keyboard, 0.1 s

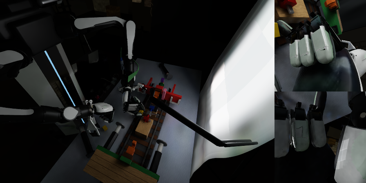R -189 631 355, -31 94 16, -71 -11 -69, 42, tips 39 102 69, 40 34 75, 23 74 8, 39 72 -5, 53 72 -17. L 25 625 423, 50 79 -35, -46 -11 -88, 18, tips 29 -95 71, 31 -50 72, 20 -74 9, 32 -73 -5, 47 -73 -20. Camera 679, 0 73 68, 100 0 0

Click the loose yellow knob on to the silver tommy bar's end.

R> f1 x3 L> x18
